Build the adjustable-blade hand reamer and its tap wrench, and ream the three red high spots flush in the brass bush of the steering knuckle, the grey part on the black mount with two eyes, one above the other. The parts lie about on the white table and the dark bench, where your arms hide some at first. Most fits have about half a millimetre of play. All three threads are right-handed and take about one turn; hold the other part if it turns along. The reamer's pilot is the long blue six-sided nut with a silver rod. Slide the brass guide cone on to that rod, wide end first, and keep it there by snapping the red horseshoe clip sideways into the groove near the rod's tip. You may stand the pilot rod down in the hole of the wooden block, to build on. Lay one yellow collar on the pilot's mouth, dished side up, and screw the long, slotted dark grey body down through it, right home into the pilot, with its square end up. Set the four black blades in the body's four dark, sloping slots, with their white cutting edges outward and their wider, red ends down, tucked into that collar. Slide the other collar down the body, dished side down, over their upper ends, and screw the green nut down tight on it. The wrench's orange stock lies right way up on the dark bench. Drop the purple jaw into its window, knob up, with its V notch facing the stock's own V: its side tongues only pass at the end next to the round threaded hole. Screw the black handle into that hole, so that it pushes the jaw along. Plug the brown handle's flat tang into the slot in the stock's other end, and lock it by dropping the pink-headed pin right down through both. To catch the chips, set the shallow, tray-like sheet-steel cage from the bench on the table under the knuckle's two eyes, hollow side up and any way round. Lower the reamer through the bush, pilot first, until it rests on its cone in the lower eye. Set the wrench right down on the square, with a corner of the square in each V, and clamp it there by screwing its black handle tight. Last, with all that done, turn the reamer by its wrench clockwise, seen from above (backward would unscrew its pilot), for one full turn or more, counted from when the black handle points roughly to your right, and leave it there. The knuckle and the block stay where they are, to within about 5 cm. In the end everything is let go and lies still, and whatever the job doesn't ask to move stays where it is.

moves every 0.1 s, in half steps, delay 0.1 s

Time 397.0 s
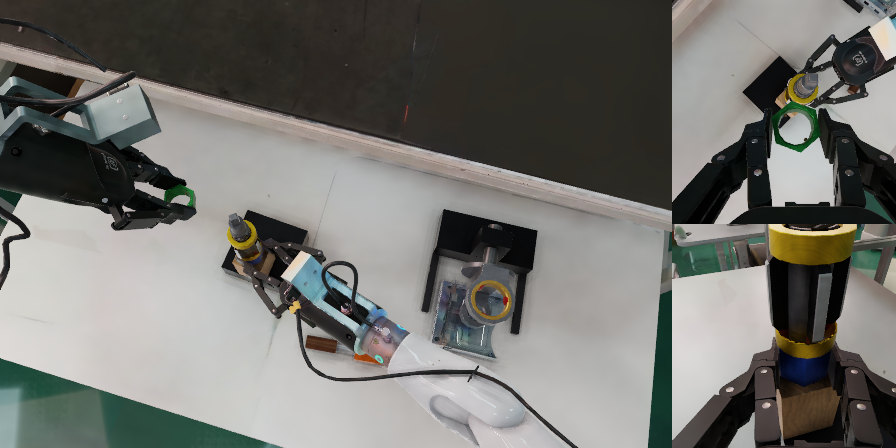C568 R467703318423527558560500580035e573654218 L459655317547587515539494408038e390572257

L547514499508522499490
L529508501504512499490
L522510500504508499490e507492503
L521514502504508499490e504494501
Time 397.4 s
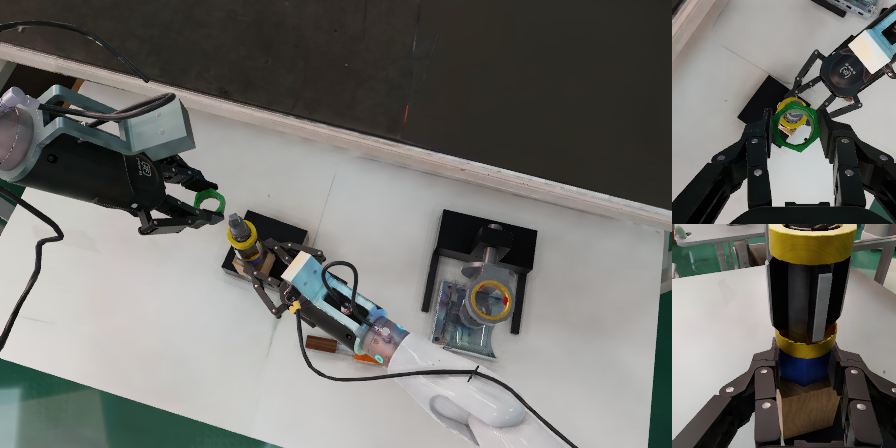C568 R467703318423527558560500580035e573654218 L467657316550586512527498404038e392573260

L518512501502508500490
L514510501502506500490
L511510502
L512510500502504500490
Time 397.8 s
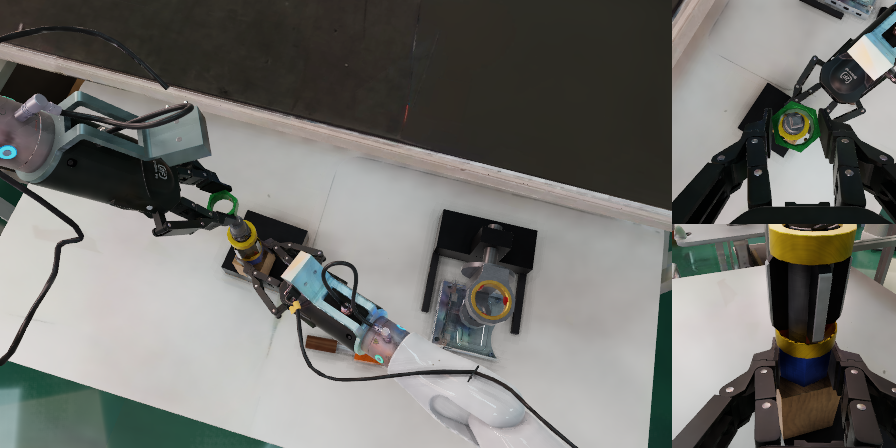C568 R467703318423527558560500580035e573654218 L470659317551585511522500403038e393573261

L508512499
L504514499
L502512502
L500506500
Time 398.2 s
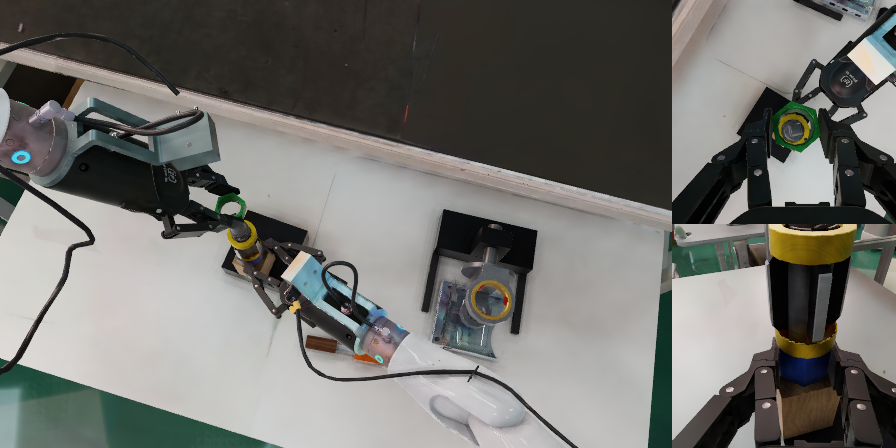C568 R467703318423527558560500580035e573654218 L472661317552585511521500402038e393574261

hold
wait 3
L498510500502502500490
L498520500
L498528498
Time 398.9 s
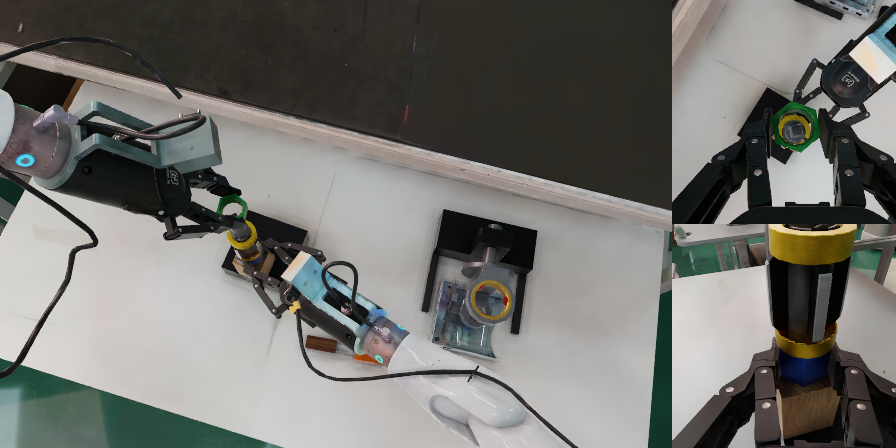C568 R467703318423527558560500580035e573654218 L472663317552585511520501402038e393575261

L498528498502500500490
L498518498
L496516499
L498518500502498500490
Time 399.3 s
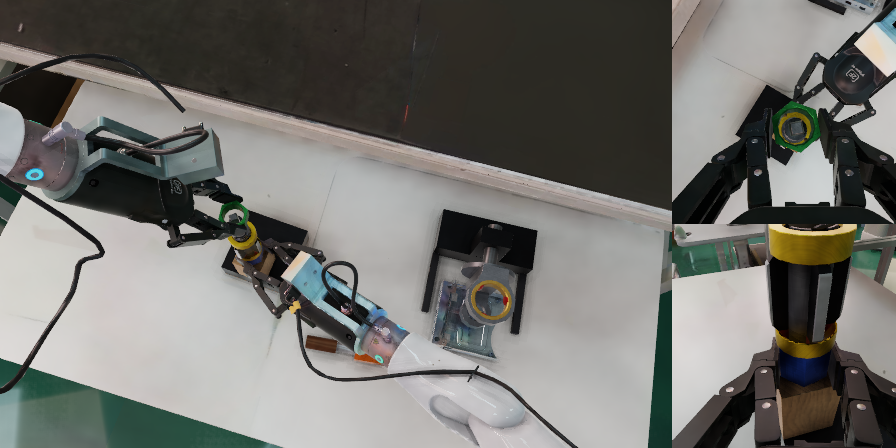C568 R467703318423527558560500580035e573654218 L472667316552585512520502402038e391578261

L498520498
L498518498
L498510500
L496510499
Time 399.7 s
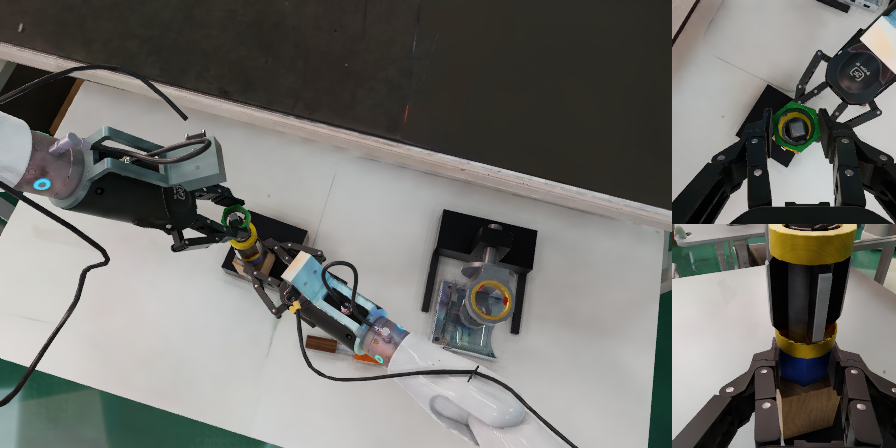C568 R467703318423527558560500580035e573654218 L472670316552584513520503402038e390579260

L498514500
L498514498502500502490
L498510498
hold
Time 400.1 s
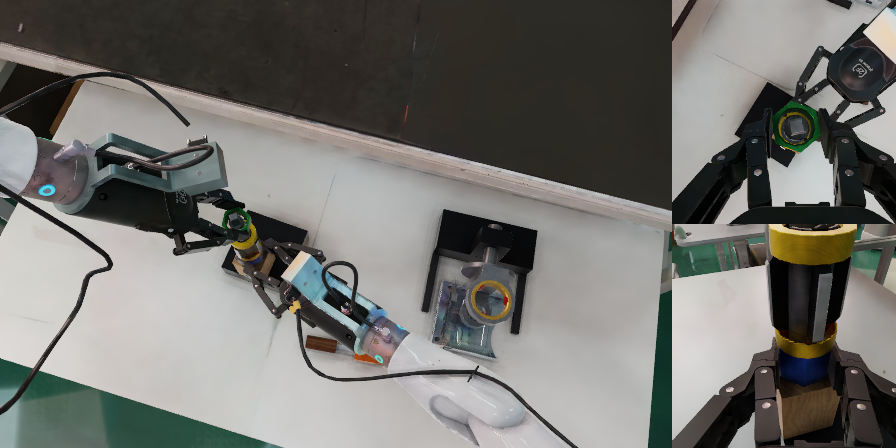C568 R467703318423527558560500580035e573654218 L472673316552584514520504402038e390580260

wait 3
L498504500
L500506500
L500508500
L500510500
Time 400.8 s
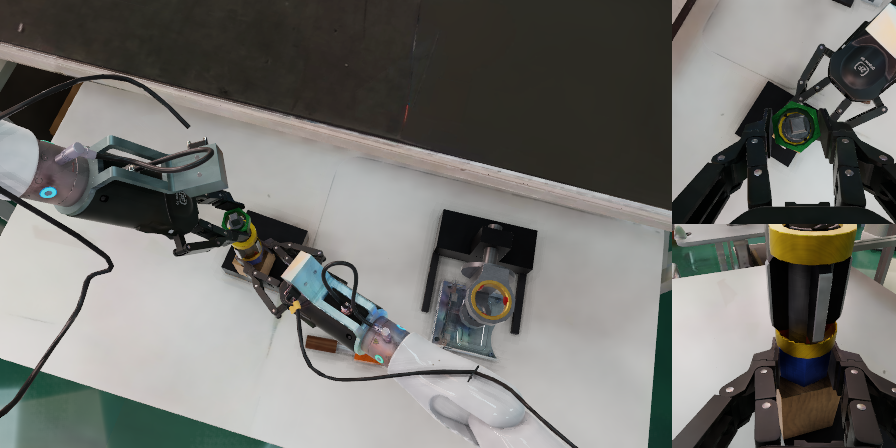C568 R467703318423527558560500580035e573654218 L472673316552584514520504402038e389581259

L500512500502500500490
L500512500
L500510498502500502490
L500508500
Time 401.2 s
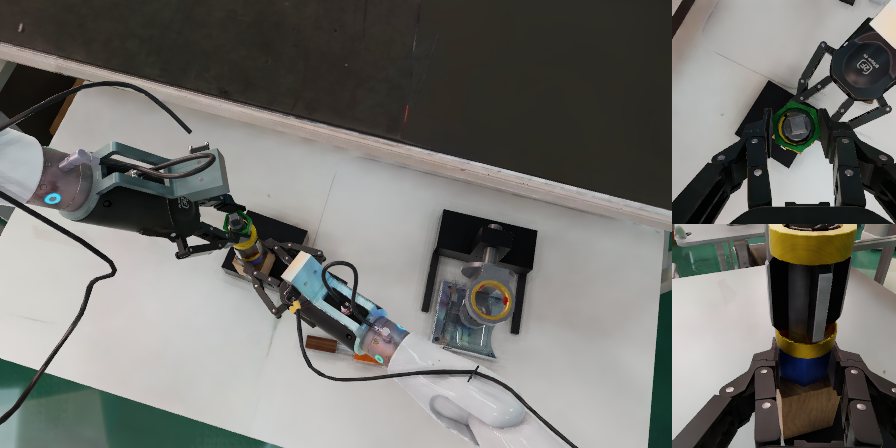C568 R467703318423527558560500580035e573654218 L472676316552584515520505402038e389581259

L498504502
hold
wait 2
L498500500502500500516
L498500500502500500516
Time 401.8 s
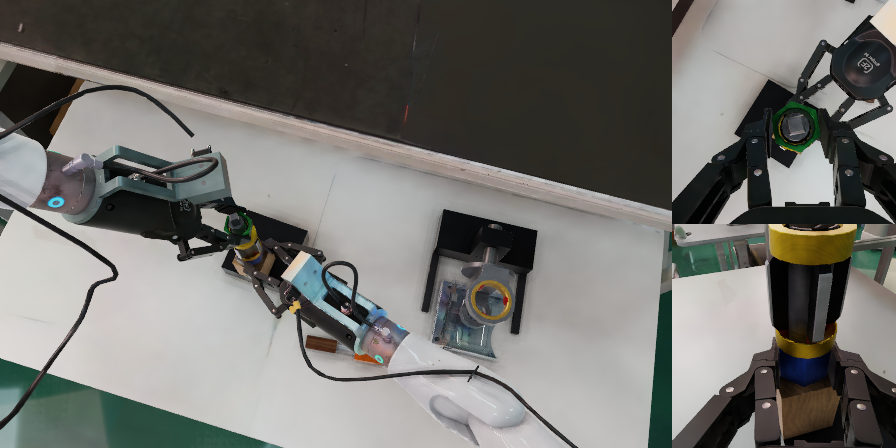C568 R467703318423527558560500580035e573654218 L472676316551584516520506402038e388582259

L498500500500500500514
hold
hold
hold
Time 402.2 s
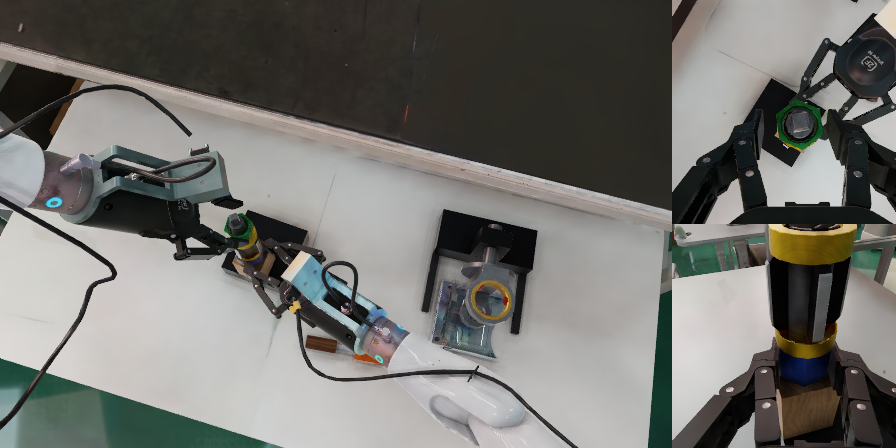C568 R467703318423527558560500580035e573654218 L471676317551584516521506402052e388581258

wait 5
L500480500500498500500
L500458500
L501426504494490501500
L501404504490482502500
L503394506491478504500
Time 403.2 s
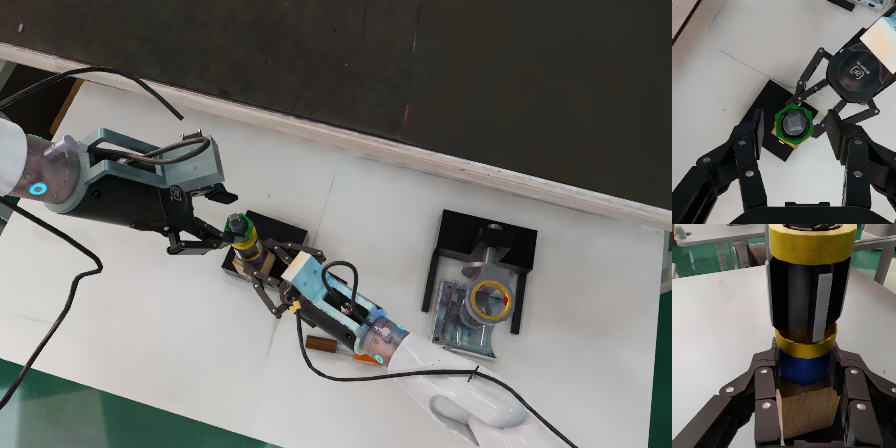C568 R467703318423527558560500580035e573654218 L471666316550585516526503403052e390576258

L498398502491476504500
L500392502493474505500
L498388502493470505500
L500384502497470505500
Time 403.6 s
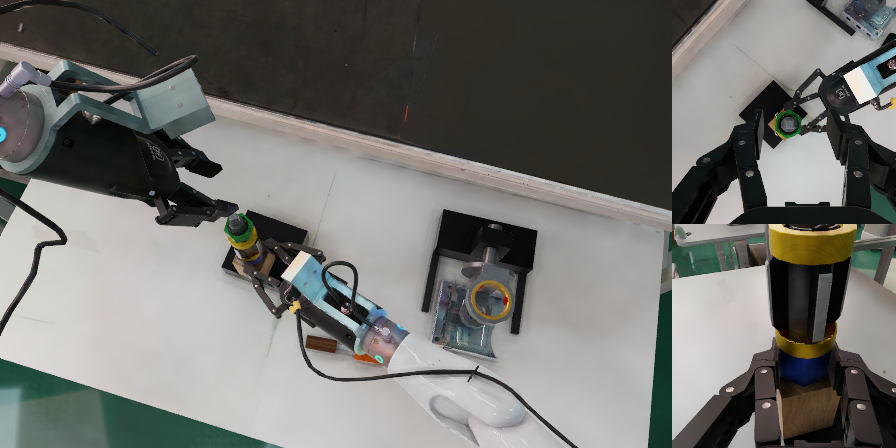C568 R467703318423527558560500580035e573654218 L471644317544588519544497410052e396562258

L498388502499468504500
L500430502495470505500
L498472500491472506500
L496526499483472509500e552468504
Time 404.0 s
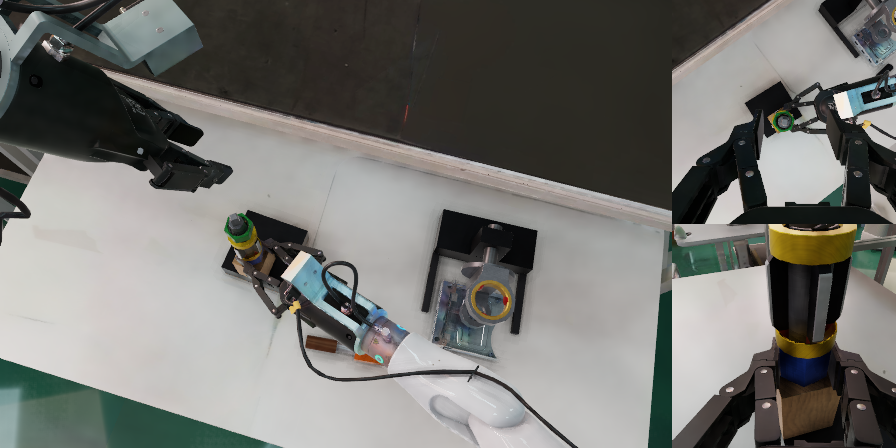C568 R467703318423527558560500580035e573654218 L471626317536590524564495423052e405549256

L500556500479472510500e558480517
L500542502487482507500
L501542504487484507500
L499558504483476509500
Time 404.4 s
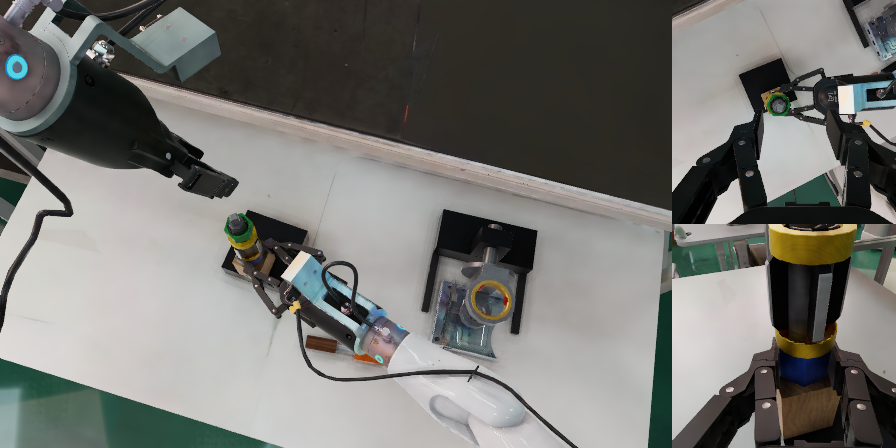C568 R467703318423527558560500580035e573654218 L471635317527594518576491435052e414546259

L498550498487482508500
L500548500489482508500e542500517
L501560504486476511500e557508524
L502552502489482508500
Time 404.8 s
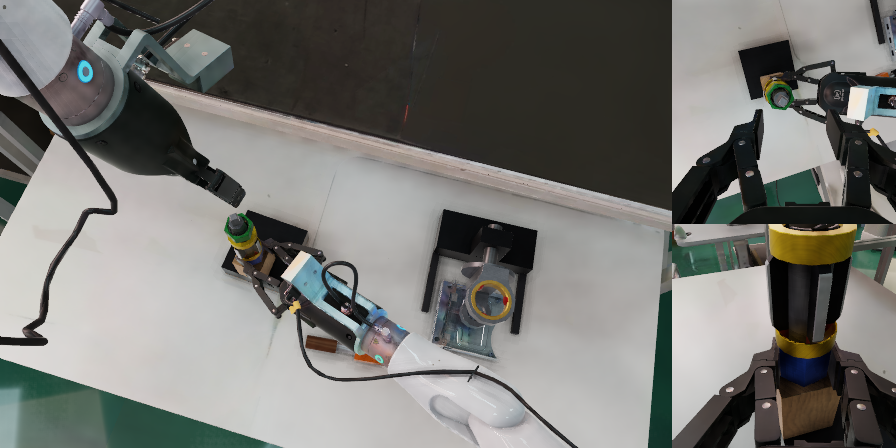C568 R467703318423527558560500580035e573654218 L470646317518598512585490449052e422547263

L500550502491482508500
L499560504490476512500
L500556502490480510500
L500544502493484507500
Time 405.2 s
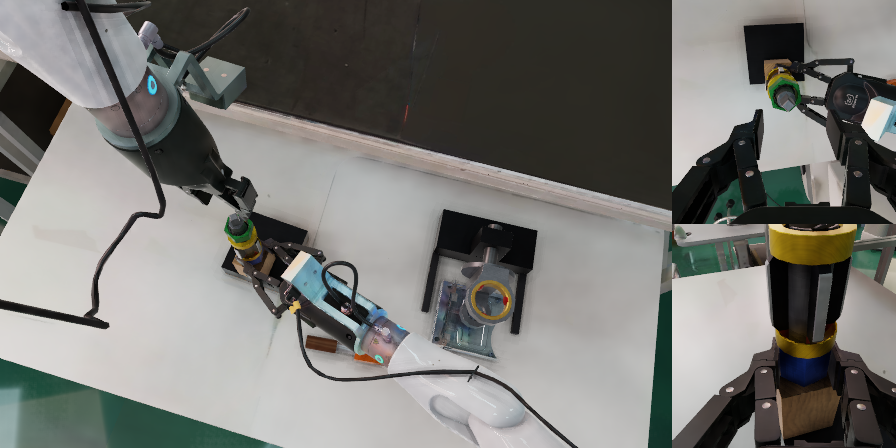C568 R467703318423527558560500580035e573654218 L470658317510599506592493463052e432552269

L496540503496484509500
L498536502498488509500
L499528506497490507500
L497522507499490504500
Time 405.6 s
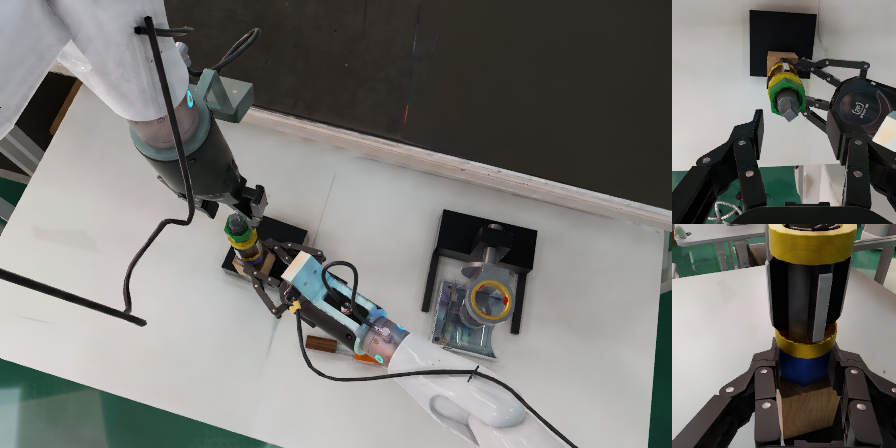C568 R467703318423527558560500580035e573654218 L470666316505600503596496472052e438556272

L498520502499492504500
L499516504498494502500
L499514504498494502500
L496514503501494504500
